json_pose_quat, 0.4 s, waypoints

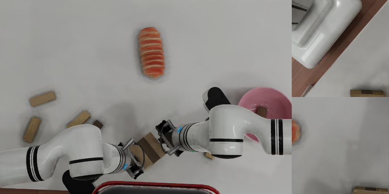R 250 -22 81, 10 29 -95, -74 -61 -27, 0. L 194 46 81, 7 -23 -97, 77 63 -9, 0. Camera 104 15 1061, 25 1 -97, 4 -100 0
{"right": {"position": [0.250, -0.022, 0.081], "rotation": [0.155, -0.898, 0.411, 0.016], "gripper": 0.000}, "left": {"position": [0.194, 0.046, 0.081], "rotation": [0.081, 0.423, 0.898, -0.088], "gripper": 0.000}}

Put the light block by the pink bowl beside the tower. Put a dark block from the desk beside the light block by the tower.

{"right": {"position": [0.232, -0.138, 0.073], "rotation": [0.018, -0.970, 0.244, -0.001], "gripper": 0.037}, "left": {"position": [0.250, 0.126, 0.079], "rotation": [0.136, 0.349, 0.925, -0.065], "gripper": 0.037}}
